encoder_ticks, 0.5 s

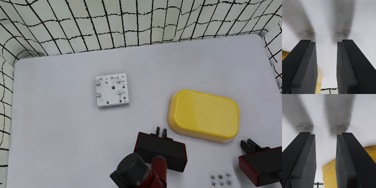R joints 95 -111 67 98 -25 -73 11, 389 -281 25, 61 9 -79, -14 99 0, 14. L joints -123 -103 -35 69 5 -69 -41, 449 16 25, 59 -19 -79, 31 95 0, 14. Camera 376 111 720, 30 -5 -95, -7 -100 3
3132,790,2811,3165,1764,1217,2174,14,654,876,1645,2838,2102,1266,1583,14

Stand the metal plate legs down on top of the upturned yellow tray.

3127,794,2813,3176,1768,1212,2171,14,654,886,1647,2859,2095,1253,1584,13
